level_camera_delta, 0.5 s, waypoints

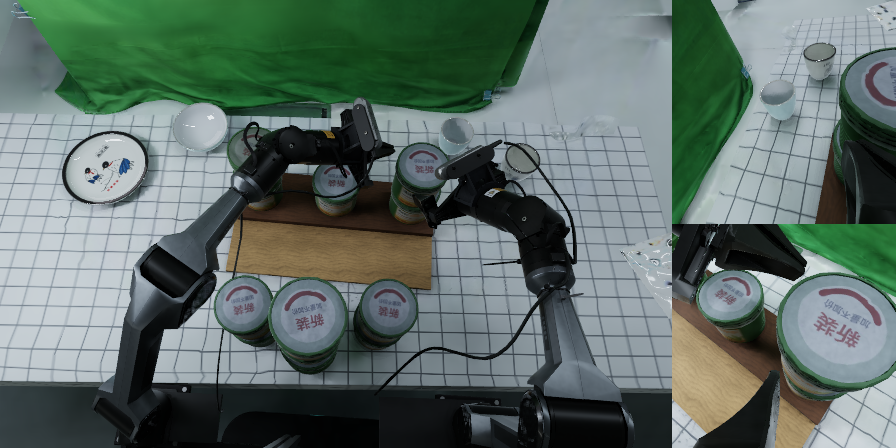R 203 726 368, -37 71 61, 85 -2 53, 97. L 107 732 445, 82 50 29, 23 18 -96, 0. Camera 938, 2 93 38, 100 -2 0

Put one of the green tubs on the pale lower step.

R508478488498501501502 L496468501502501494500
